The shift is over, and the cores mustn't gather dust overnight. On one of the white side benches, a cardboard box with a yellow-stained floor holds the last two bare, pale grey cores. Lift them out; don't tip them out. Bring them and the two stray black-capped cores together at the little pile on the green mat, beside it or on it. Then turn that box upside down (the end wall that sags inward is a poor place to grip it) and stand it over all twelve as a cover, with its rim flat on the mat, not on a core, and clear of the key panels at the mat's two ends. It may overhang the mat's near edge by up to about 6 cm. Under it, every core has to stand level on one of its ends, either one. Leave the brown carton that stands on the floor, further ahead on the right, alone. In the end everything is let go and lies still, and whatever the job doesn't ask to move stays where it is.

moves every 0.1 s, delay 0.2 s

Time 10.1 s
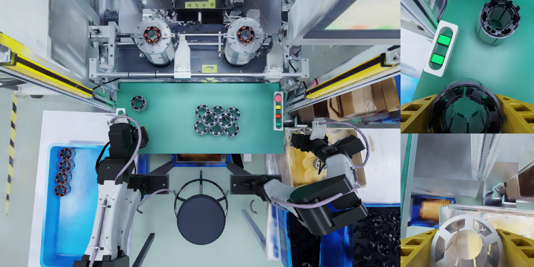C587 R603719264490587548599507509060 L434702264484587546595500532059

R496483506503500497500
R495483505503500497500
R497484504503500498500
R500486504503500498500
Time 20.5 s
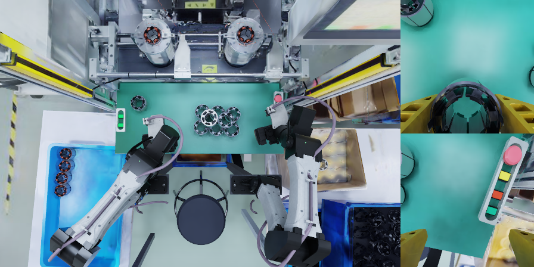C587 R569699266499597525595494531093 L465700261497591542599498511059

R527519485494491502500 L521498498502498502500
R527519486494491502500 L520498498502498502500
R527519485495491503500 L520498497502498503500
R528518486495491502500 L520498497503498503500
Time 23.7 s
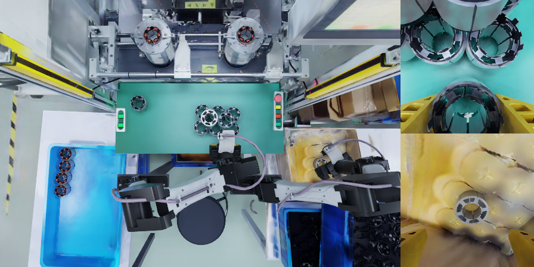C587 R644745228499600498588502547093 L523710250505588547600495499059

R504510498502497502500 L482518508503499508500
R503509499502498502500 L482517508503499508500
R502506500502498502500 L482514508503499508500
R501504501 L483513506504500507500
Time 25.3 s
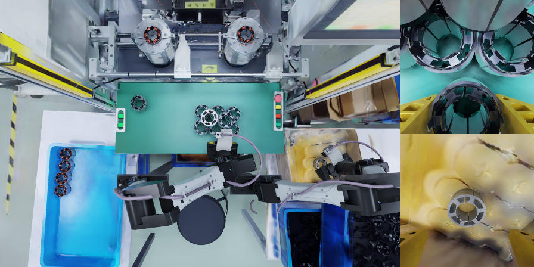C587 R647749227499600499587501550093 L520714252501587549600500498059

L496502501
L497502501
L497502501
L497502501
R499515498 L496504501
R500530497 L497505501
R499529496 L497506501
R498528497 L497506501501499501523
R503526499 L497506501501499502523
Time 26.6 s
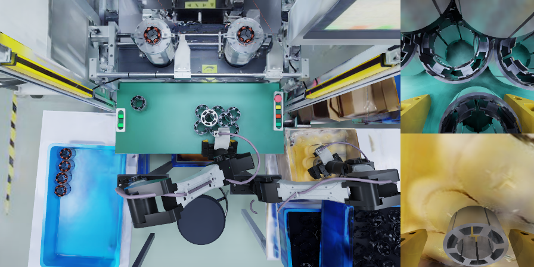C587 R644764226496600499587504549093 L517717255497585553600504500081

R509498500500500496495 L523461486498503491500
R506499500499500497495 L522446484498502491500
R505499500499500498490 L525448485498502488500
R505499500499500498490 L521447488498503486500
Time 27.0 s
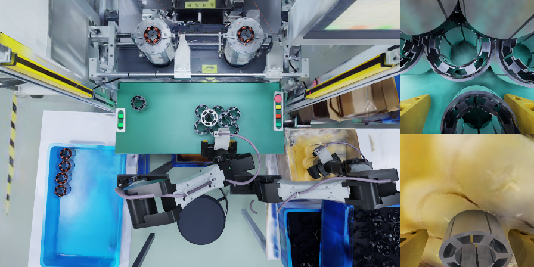C587 R645765226497600499587503549090 L516714254494585552600507500081

R504499499499500499490 L511447489496503488500
R504499499499500499490 L509449490496504490500
R503499499499500499490 L505452496496506488512
R501500499499500499490 L496459502495508489512
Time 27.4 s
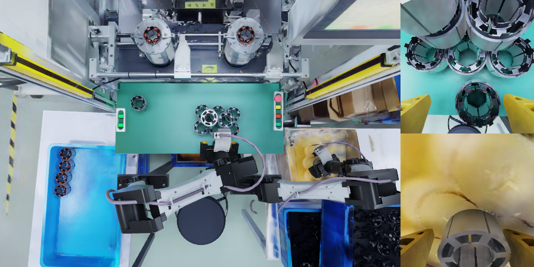C587 R646765226498600499587502549073 L515700253496584554600505499082

R501500499500500500490 L484466506494509492506
R499500500500500500490 L477475504493511494500
R499495500500500500490 L475483502492513496500
R498491500500500501490 L476485502492515495500
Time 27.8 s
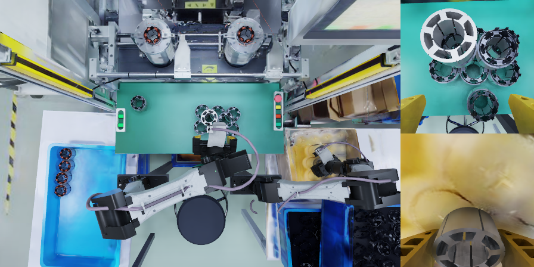C587 R647765227499600499587501549060 L508690259501584555600501496093

R499479500500500500495 L479486504493515494500
R499467500500500500495 L480487504493516493500
R496456504500499499495 L483489502494516494500
R496447510500498496505 L487490501495516493500
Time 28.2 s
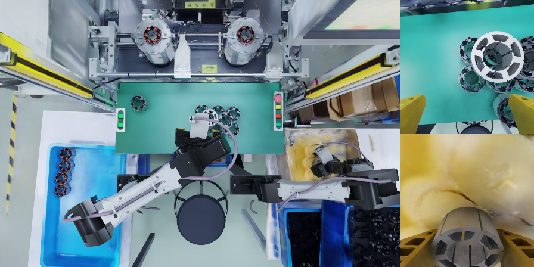C587 R645764226496600498587504549060 L495688265502585553600502492093

R496450511501499495500 L495491499495516492500
R488454516500498496500 L496492499496515492500
R480458517500498497500 L497492499496515492500
R474459518500498498500 L496491500497514492500
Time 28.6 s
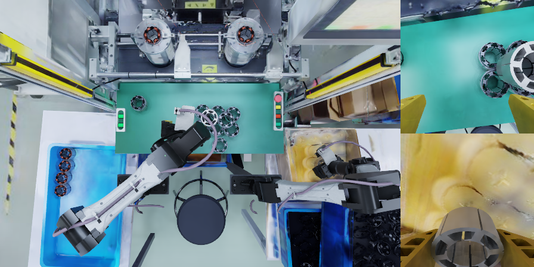C587 R641752228496600497586505551060 L484687270505586551599503485093

R475459518500498497500 L496491501498514491500
R475460518500499497500 L497491502499515491500
R474461518500499497500 L497492502499515491500
R483472513 L494492504500516491500
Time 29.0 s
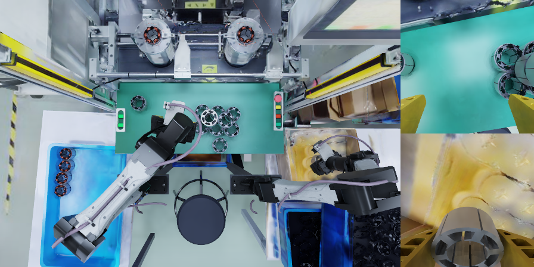C587 R633743232495600496584507555060 L476688273506587550598504482093

R493481507501501497500 L490492507501517491500
R499488502501502498500 L487492509502518490500
R498490501 L488493509503519490500
R499490501 L490493509504520490500
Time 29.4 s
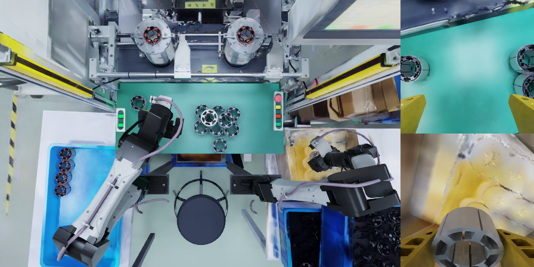C587 R628737236495600496583506556060 L465689278507587549598504478093

R499490501 L491492510506521491500
R500491501 L491492512507521490500
R500494501 L491494512507521491500
R500498501 L492497513508521491500
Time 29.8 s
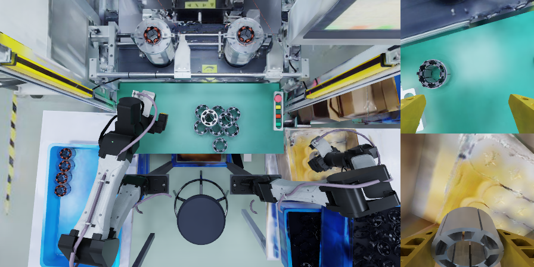C587 R627735236496600496583505555060 L450691283511586551596504473093

L493497513509522490500
L505493510508519490500
L508492510508519490500
L509491512510517490500
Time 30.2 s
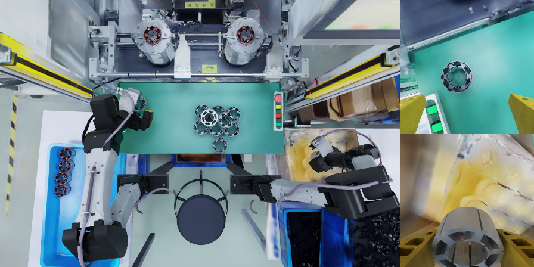C587 R628734236497600496584505555060 L439694286515585551594504466093

L505491513510515490500
L510489511509514491500
L515491510508513491500
L517491512509512491500
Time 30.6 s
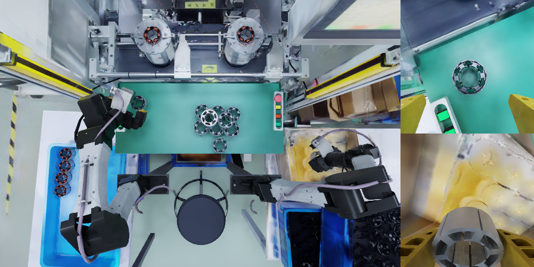C587 R628734236497600496583505555060 L434697287519583552592503460093

L517492511508510490500
L518493509507509490500
L518492509507509490500
L518491509507509491500
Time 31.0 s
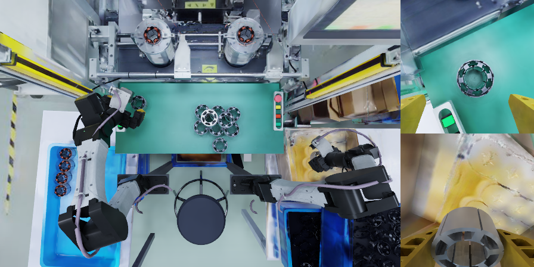C587 R627734236497600496583505555060 L432700289522582553590504456093

L517492509507509491500
L518490509507508491500
L519488508507508490500
L520485507507508490500
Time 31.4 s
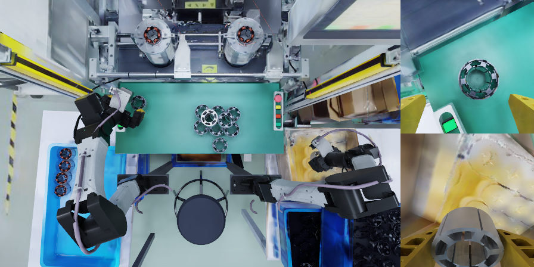C587 R627734236497600496583505555060 L431702290522582553589504455093

L520484508507507491500
L520484508506507491500
L520484508506507491500
L519485507506507491500
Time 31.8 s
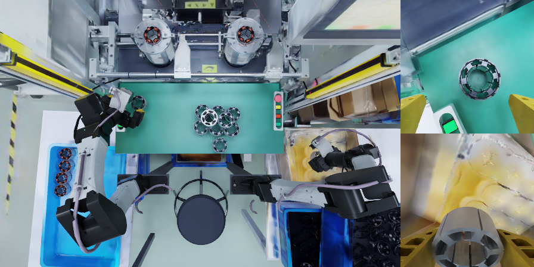C587 R627734236497600496583505555060 L431702290523582553589504455093

L516486507506506492500
L513487506505504494500
L509488506504503496500
L505490505503502498500
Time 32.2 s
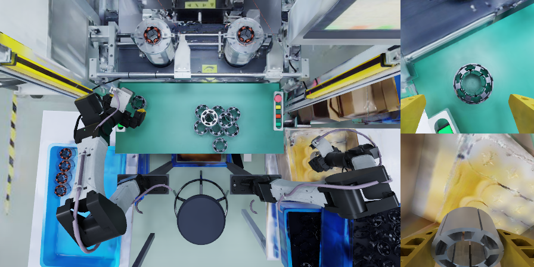C587 R627734236497600496583505555060 L434701290530579554587500451093

L501491504
L500494503
L500497501
hold
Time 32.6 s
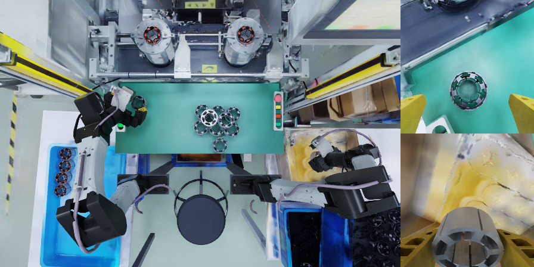C587 R627734236497600496583505555060 L435699291533576556586499450093

hold
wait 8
R492494504499499500500 L502515503
R484488508499498500500 L506529507
R485487509 L507534504
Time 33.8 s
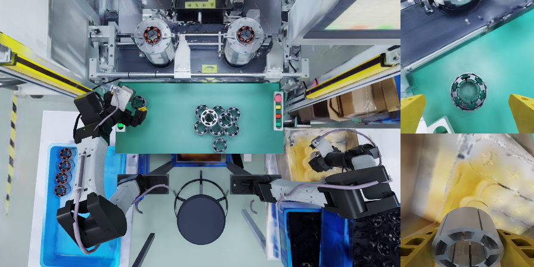C587 R627734236496600495583506555060 L436698293532576557586501449093

R483482511501499498500 L507548493492499498500
R479480513500499498500 L505549494493498498500
R470477515500498498500 L505544494493499498500
R471476517500499497500 L505539489492499498500
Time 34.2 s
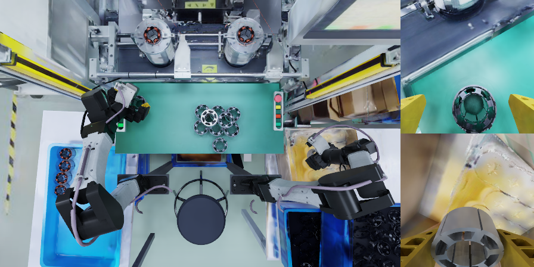C587 R620729240496600494580507559060 L437705298532573560586505449093

R470476515500499498500 L504527489494499499500
R470477514500500498500 L503520489495499499500
R470479514501500498500 L502519488495499499495
R470479514501500498500 L502518488495499499495
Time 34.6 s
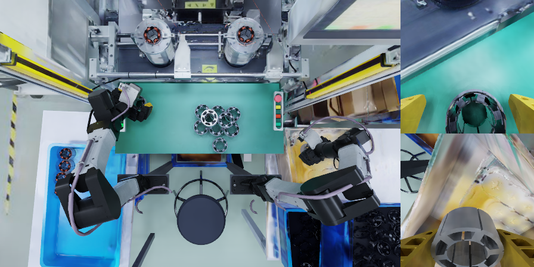C587 R608721246498600494576506564060 L438710298532574559586503449093

R469480514501500498500 L502519488495500499490
R468480514501500498500 L502518489495500499490
R467481513501500498500 L502515491496500499490
R467482513501500498500 L501508495498500500490
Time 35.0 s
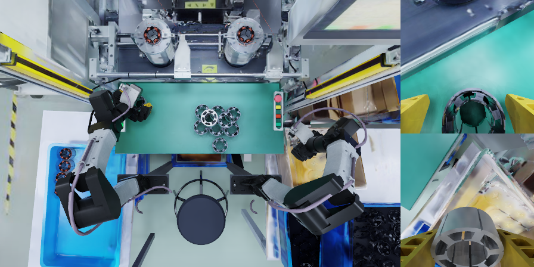C587 R597713252500600494573504569060 L438712296532576557586501450081

R467484513501500499500 L500503498499500500490
R467485512501501499500 L500501500499500500490
R467485513501501499500 L500496500500500500490
R467483514502501499500 L500491500500500500490
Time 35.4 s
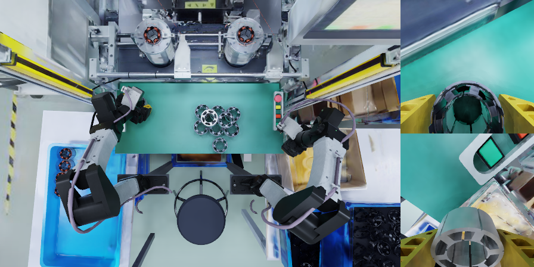C587 R585707256501600494568504573060 L438714295532577556587500450066

R467482516502501499500 L499481500500500500490
R468480520503501499500 L498472502501500500490
R469478523505501499500 L503460502503500501495
R468477523505501499500 L508449505506500501495
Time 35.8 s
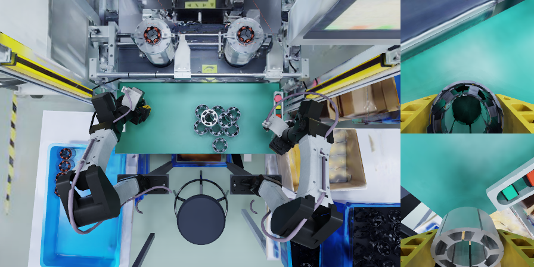C587 R572703258501600491563506577060 L439714292533579551587496450060

R467477522505501500500 L506451512510500502495
R466478522504501500500 L502459518511500501505
R465479521504502501500 L499472516508500501500
R463480521503502502500 L499477513507500500500
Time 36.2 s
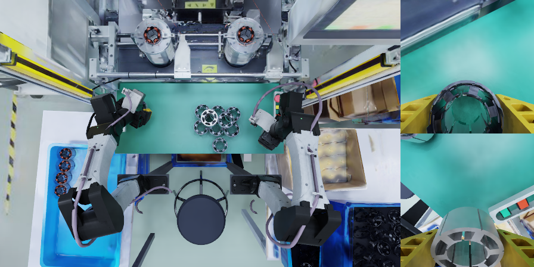C587 R560697263503600493559504581060 L441707290532580551587497450060

R462482520502502502500 L499477514507500500500
R461483519501501503500 L500477514507501500500
R460483518502501503500 L500479512507501500500
R459484518502501503500 L501485507505501500500
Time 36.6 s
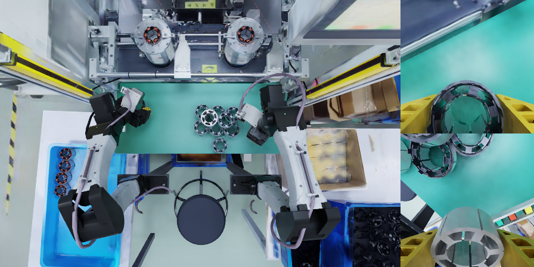C587 R550692267504600495555502583060 L440706291531580551587498451060

R457485517502501504500 L502493503
R457487516501501504500 L502497501
R470491512500502504500 L502499500
R472497511500502503500
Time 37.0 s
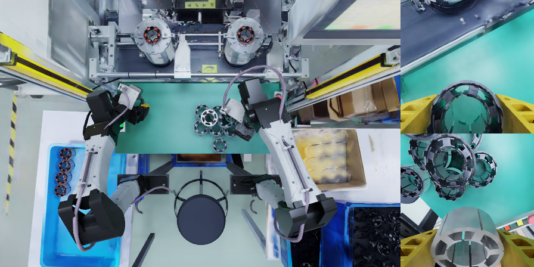C587 R536686271503600497551501586060 L440702293530578555587501451060

R473501510501501503500
R471503511
R479502510501501503500
R485505511501502503500
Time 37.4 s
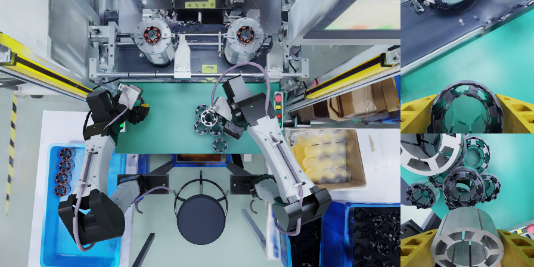C587 R528686272503600497549502587060 L441702293531577555587500450060

R489508510501502503500
R489511509501502503500
R491513505
R493515501498502501500
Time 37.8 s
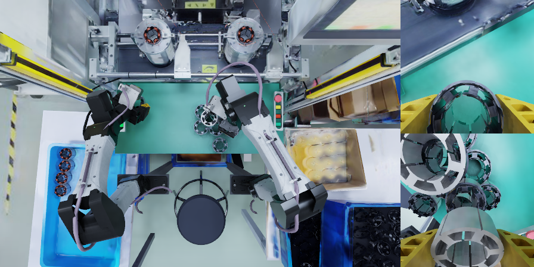C587 R526687274501600499550500587060 L441702293532577555587500450060

R494516500497502501500
R494515501497502501500
R495515501497501501500
R495512501
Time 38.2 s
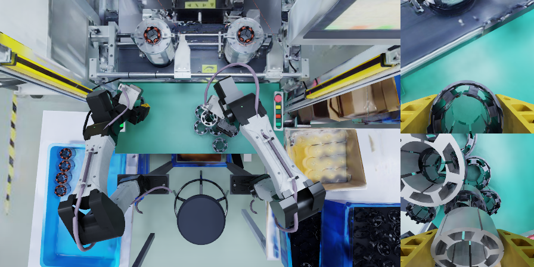C587 R524690274501600500550499587060 L441702293532577555587500450060

R496509501
R496508501
R496507501
R496507501
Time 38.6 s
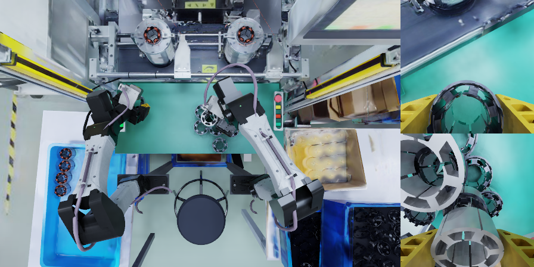C587 R524691274501600499550500587060 L441702293532577555587500450060

R495507501
R496506501
R498503500
hold
hold
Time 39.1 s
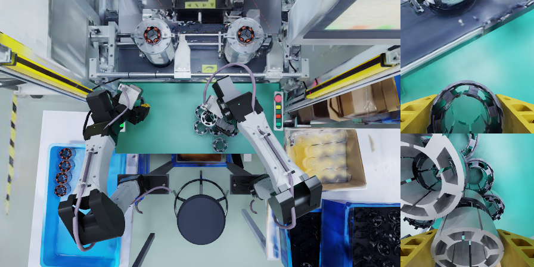C587 R523693275500600498550502586060 L441702293532577555587500450060

hold
hold
R500502500
R500504500
R500504500500500500522
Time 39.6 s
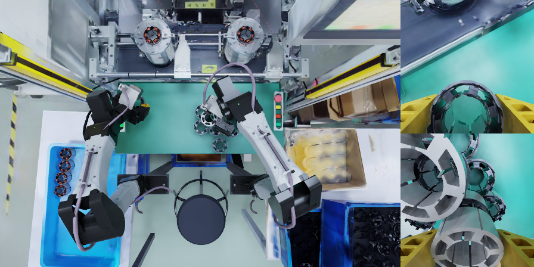C587 R523693275500600498551502586060 L441702293532577555587500450060

R500502500500500500522
R501501500500500499513
R501500499
R499492502501500500500
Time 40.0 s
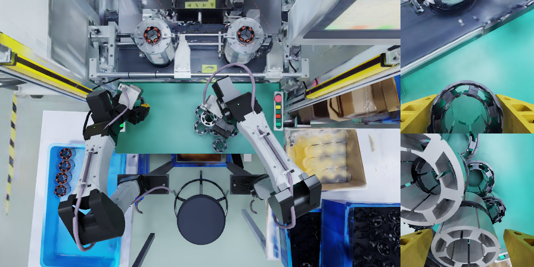C587 R523694275499600498551502586081 L441702293532577555587500450060

R498484505503500501500
R497470507504500501500
R496457508504500501500
R506459505504502503500
R516467502504505506500
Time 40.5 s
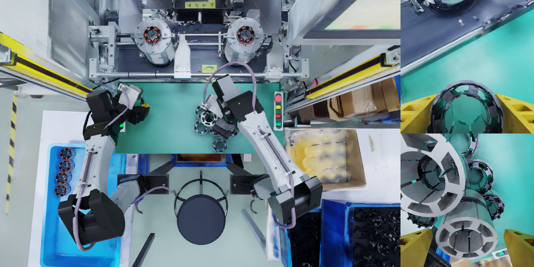C587 R523688275500600497551502586081 L441702293532577555587500450060

R528480495502508507495
R536486494503510509495
R538497488501509509490 L509499494
R537505485500508509490 L518498487499499500500
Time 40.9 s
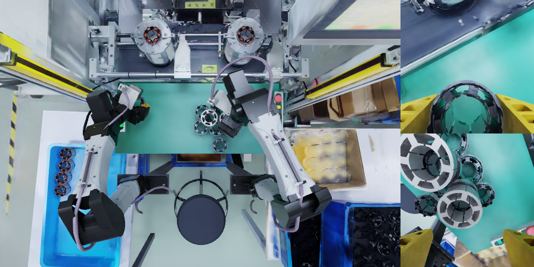C587 R530681275494600500559504580077 L441702293532577555587500450060

R534508486501507509490 L527499479
R533508486501507509490 L528507470495496501500
R533508486502507509490 L527515466492495501500
R532510486503507509490 L524516466492493502500
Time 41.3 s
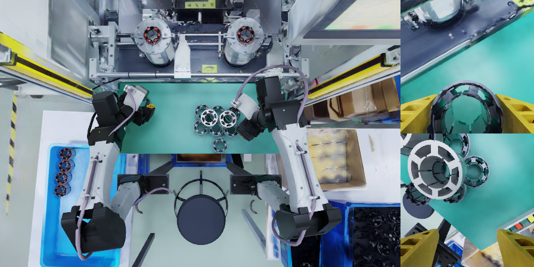C587 R544685269486599499570511571062 L450696290534575557584503446060

R531511485503507509490 L523515467493493502500
R530511485504507508491 L521514468494492503500
R530512485504507508495 L519515468494491503500
R530513485505507508500 L517516469495491503500
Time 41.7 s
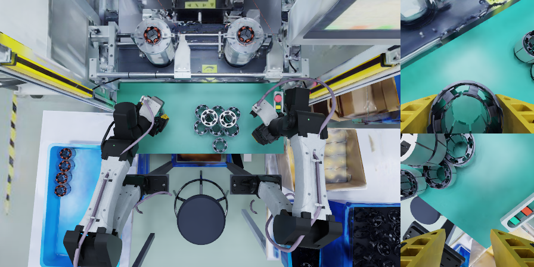C587 R554689265479598501577516561049 L461696282535576555583501445060

R530513484505507507500 L516517469495491503500
R529513484505506507500 L514516470495490503500
R528513484506506506500 L513517471496490503500
R528515484506507506500 L512517472497490503500
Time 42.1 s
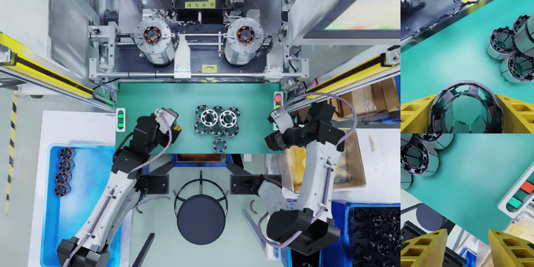C587 R566695259472596506584522549046 L473696271537576553582500443060

R527517483506507507500 L511518473498490504500
R527518483505507507500 L511519474498489504500
R526519482506507507500 L511521478499489504500
R526519482506507506500 L510524481501488504500
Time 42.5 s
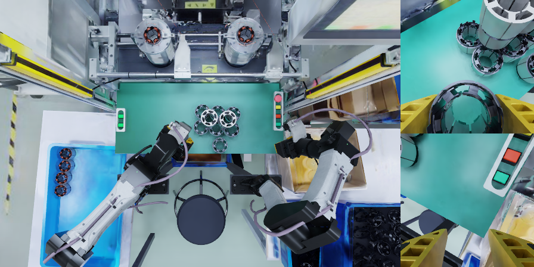C587 R576700253468594514589525537046 L483696260540577550581497441060

R525519481506507506500 L509532491502487504500
R524519480507507506500 L509537500503487504500
R523521480507508505500 L501544510503488506500
R521522480507508505500 L494549514502489507500
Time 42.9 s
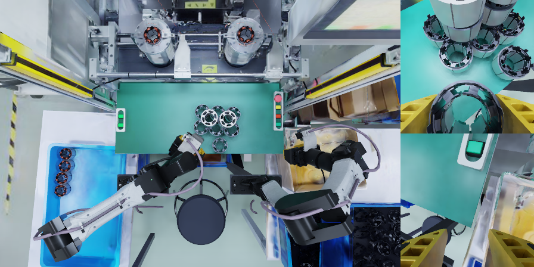C587 R586707246464591523592530525046 L494700252541576550581495441060

R512514487506504503500 L486540511502491508500
R509513489506503503500 L481528506502493509500
R509513490506503502500 L481516505503494507500
R509516488505505503500 L483512506503494506500
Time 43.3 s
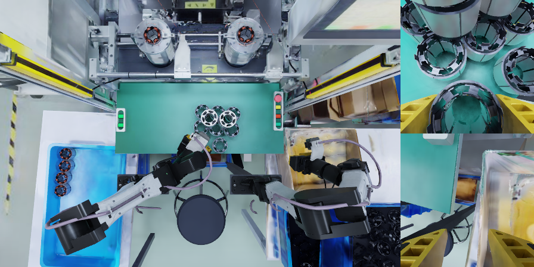C587 R593714240463588531593533516046 L498710253539576551583494445060

R505511492504503502500 L483512506503494506500
R500510496504501501500 L483512505503494507500
R498510499503500501500 L485510505503495506500
R497511499503500502500 L490506504502496504500
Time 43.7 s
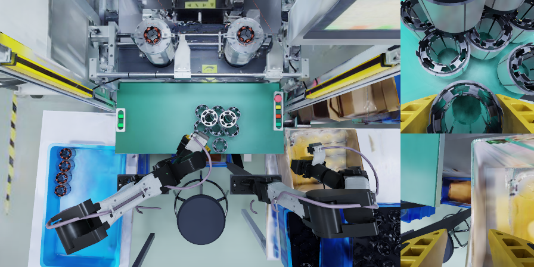C587 R597719236464586535593534512046 L497711253537577552584496446060

R497510499503500502500 L494503503501498502500
R497509499 L497501502
R497508499502501501500
R497508499
